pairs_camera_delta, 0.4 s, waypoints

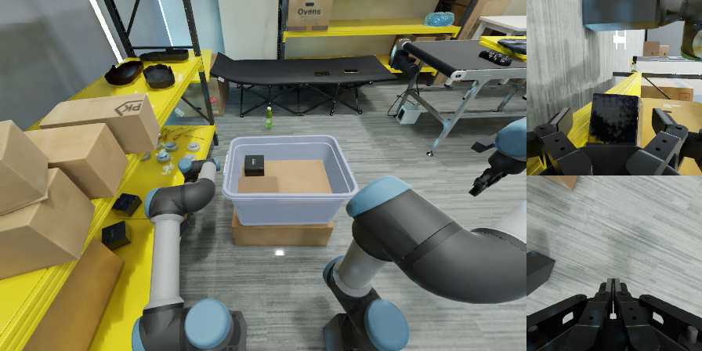R 684 47 684, 2 69 72, 91 -31 27, 1. L -419 225 1156, 4 87 -49, -1 -49 -87, 85. Camera 1240, -2 -69 -72

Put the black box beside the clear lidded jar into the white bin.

R: position x=+0 y=+0 z=+0 grip=-1 | L: position x=+1 y=+36 z=-36 rotation rx=+0.0 ry=+0.0 rz=+0.1 grip=+1
